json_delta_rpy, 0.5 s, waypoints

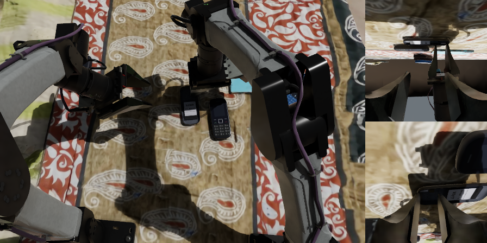R 387 16 21, -7 -2 -100, -98 -16 7, 26. L 327 136 85, 10 -58 -81, 98 18 0, 52. Camera 57 -2 646, 35 6 -94, 8 -100 -4

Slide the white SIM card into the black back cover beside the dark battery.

{"right": {"position": {"x": -1.7, "y": -1.0, "z": -5.2}, "rotation": {"roll": -0.6, "pitch": 1.0, "yaw": 0.0}, "grip": 0.24}, "left": {"position": {"x": 0.2, "y": -0.2, "z": -0.2}, "rotation": {"roll": 0.0, "pitch": -0.1, "yaw": -0.1}, "grip": 0.59}}
